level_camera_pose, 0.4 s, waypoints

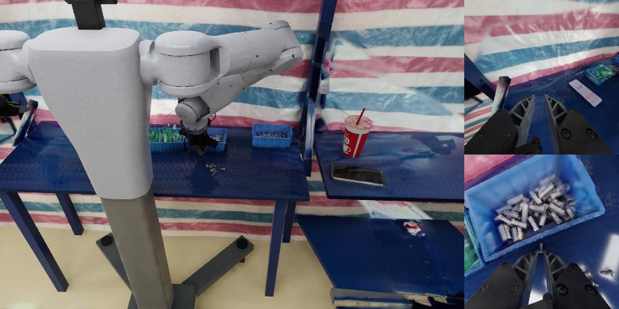R -115 783 972, 3 97 26, 89 9 -46, 8. L -683 604 977, 35 57 75, 91 0 -42, 18. Camera 800, 0 63 78, 100 0 0
R471696493503597526589509454008 L329651494535557575591500458018

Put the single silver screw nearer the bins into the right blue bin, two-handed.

R471688494493589545597516483001 L329651494535557575591500458017
